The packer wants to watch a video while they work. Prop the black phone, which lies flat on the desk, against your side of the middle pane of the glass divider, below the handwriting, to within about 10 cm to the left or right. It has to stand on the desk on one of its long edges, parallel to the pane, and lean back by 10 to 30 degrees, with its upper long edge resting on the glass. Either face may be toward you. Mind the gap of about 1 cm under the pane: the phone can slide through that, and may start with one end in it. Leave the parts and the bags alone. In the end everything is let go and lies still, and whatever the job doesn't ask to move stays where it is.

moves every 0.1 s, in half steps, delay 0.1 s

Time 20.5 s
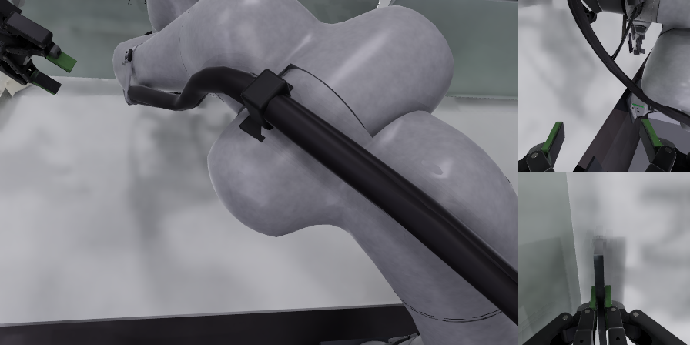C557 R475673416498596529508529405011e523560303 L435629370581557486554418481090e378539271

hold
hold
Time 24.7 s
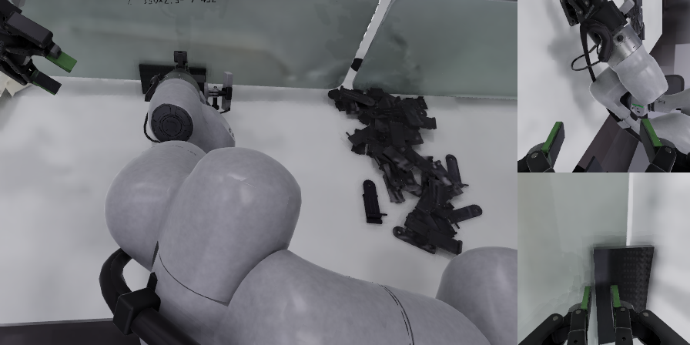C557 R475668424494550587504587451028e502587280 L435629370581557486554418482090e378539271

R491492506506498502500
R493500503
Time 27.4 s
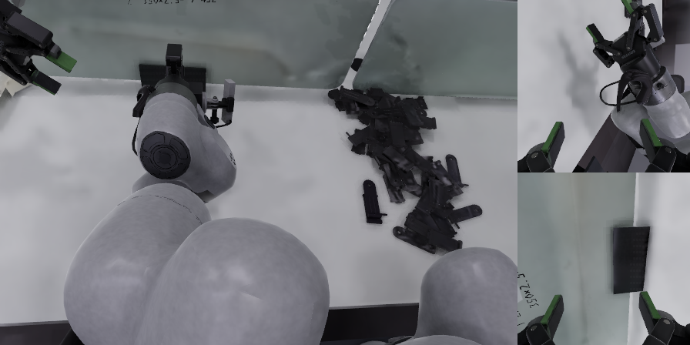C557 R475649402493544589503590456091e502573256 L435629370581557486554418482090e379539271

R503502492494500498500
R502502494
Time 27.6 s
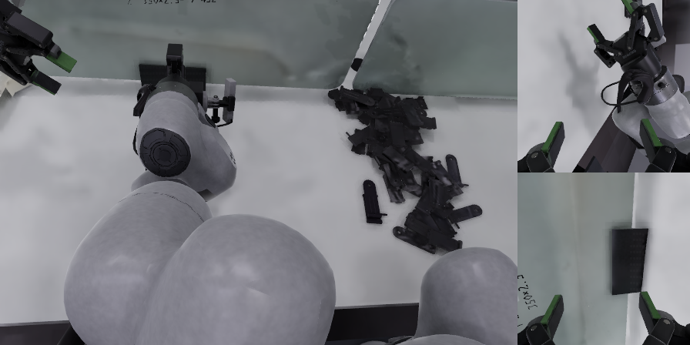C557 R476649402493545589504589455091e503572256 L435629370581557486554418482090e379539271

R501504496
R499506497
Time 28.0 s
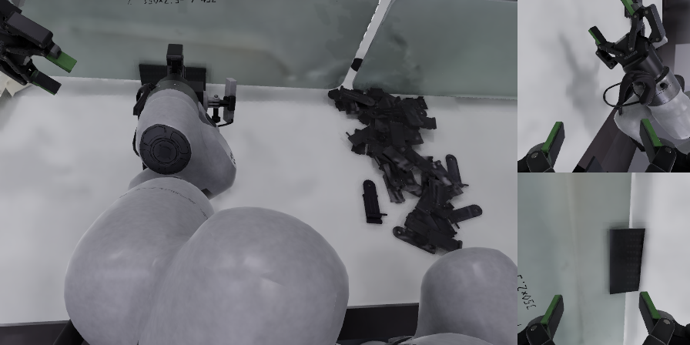C557 R476649401493547588504588453091e504570257 L435629370581557486554418482090e379539271

hold
R499498504
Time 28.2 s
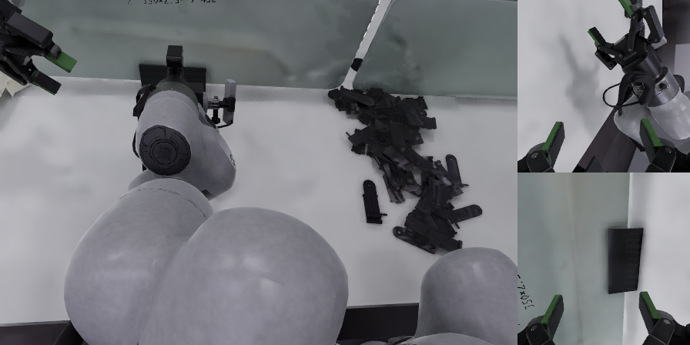C557 R476649400493548588504588453091e504570256 L435629370581557486554418482090e379539271

R499498504
R499498504
R499498504
R499498504
R499498504
R499498504
R499498504
R499498504
R499498504
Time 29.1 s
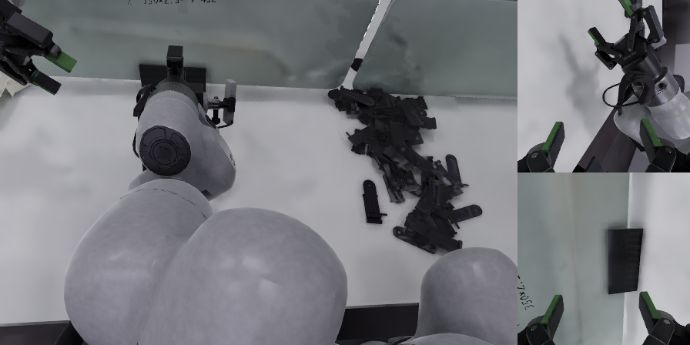C557 R476650400493548588504588453091e503570256 L435629370581557486554418482090e379539271

R498496503
R498496503
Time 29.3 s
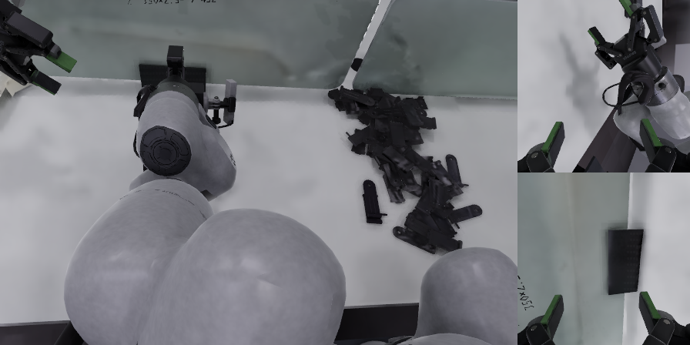C557 R476650401493547588504588453091e503570256 L435629370581557486554418482090e379539271

hold
hold
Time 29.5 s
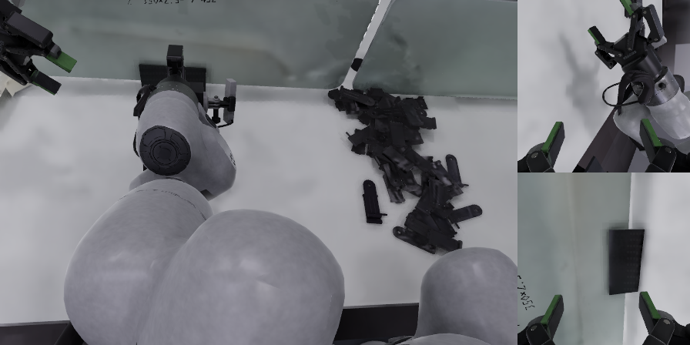C557 R476649401493547588505588453091e503571256 L435629370581557486554418482090e379539271

hold
hold
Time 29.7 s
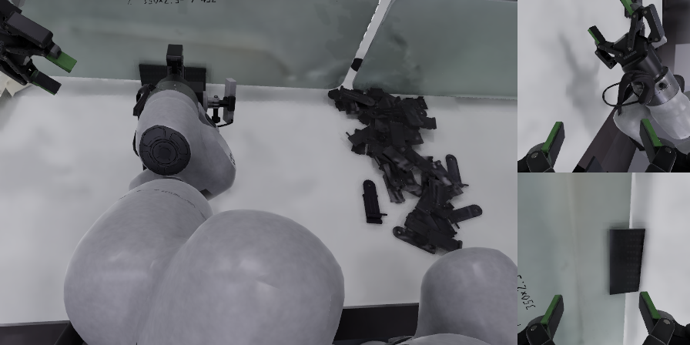C557 R476649401493547588505588453091e503571256 L435629370581557486554418482090e379539271

hold
hold
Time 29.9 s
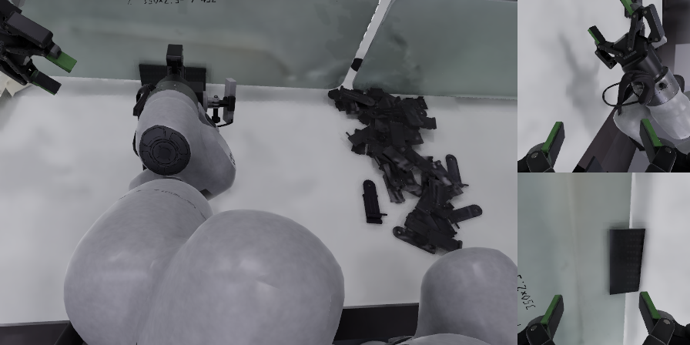C557 R476649401493547588505588453091e503571256 L435629370581557486554418482090e379539271

hold
hold
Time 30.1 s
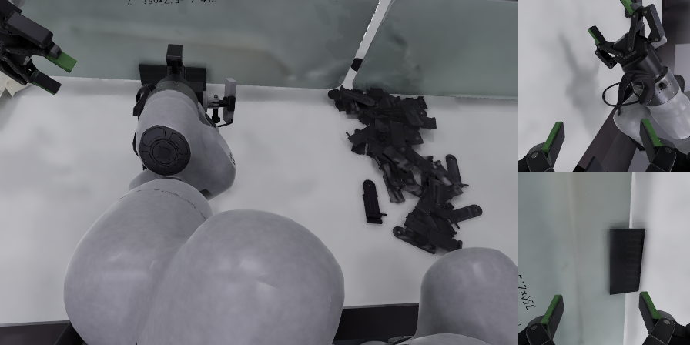C557 R476649401493547588505588453091e503571256 L435629370581557486554418482090e379539271

hold
hold
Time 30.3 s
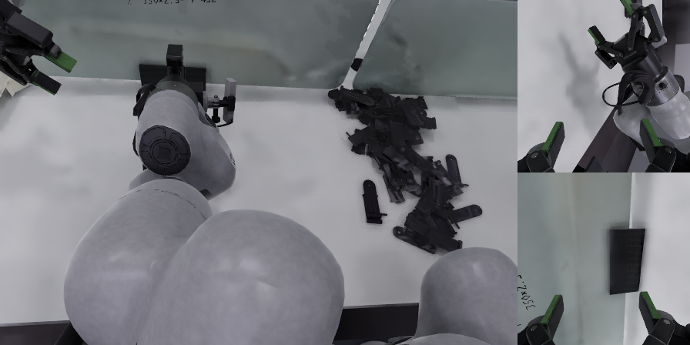C557 R476649401493547588505588453091e503571256 L435629370581557486554418482090e379539271

hold
hold
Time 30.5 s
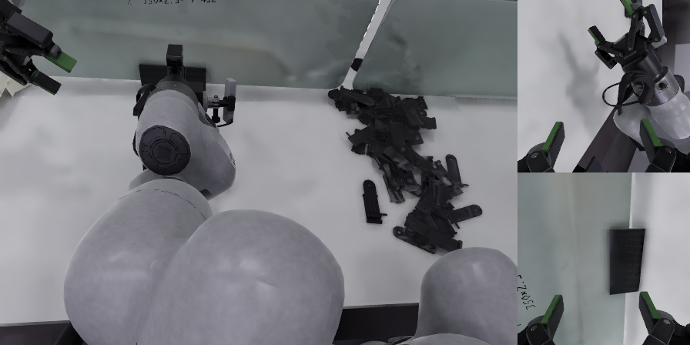C557 R476649401493547588505588453091e503571256 L435629370581557486554418482090e379539271

hold
hold
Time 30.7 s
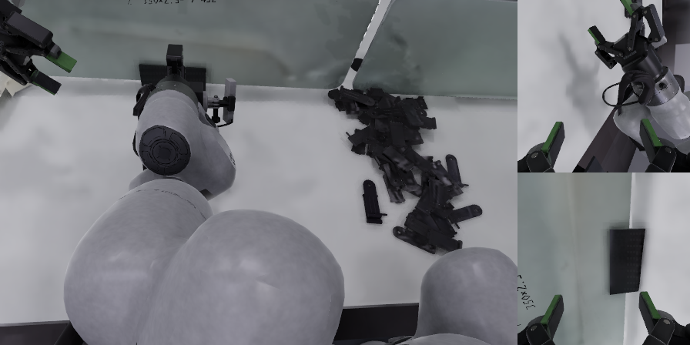C557 R476649401493547588504588453091e503571256 L435629370581557486554418482090e379539271

done
